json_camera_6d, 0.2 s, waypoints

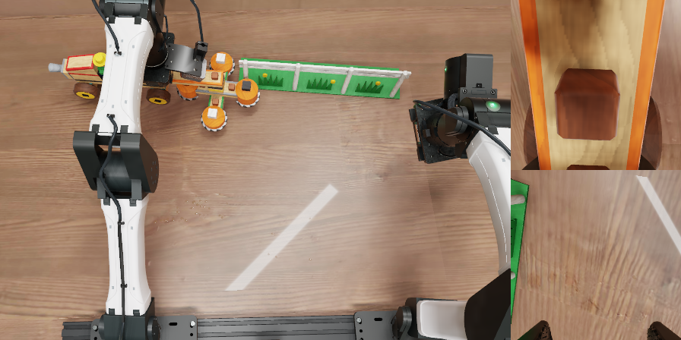R 308 -68 804, 2 -3 100, 20 98 2, 44. L -194 -198 907, -2 21 98, -8 97 -21, 31. Camera 903, 0 -33 -94
{"right": {"position": [0.308, -0.068, 0.804], "rotation": [0.980, -0.195, -0.027, 0.196, 0.980, 0.024], "gripper": 0.044}, "left": {"position": [-0.194, -0.198, 0.907], "rotation": [0.996, 0.085, -0.002, -0.084, 0.974, -0.209], "gripper": 0.031}}

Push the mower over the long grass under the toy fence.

{"right": {"position": [0.308, -0.068, 0.804], "rotation": [0.980, -0.195, -0.026, 0.196, 0.980, 0.025], "gripper": 0.044}, "left": {"position": [-0.193, -0.192, 0.921], "rotation": [0.996, 0.085, -0.005, -0.084, 0.969, -0.231], "gripper": 0.000}}
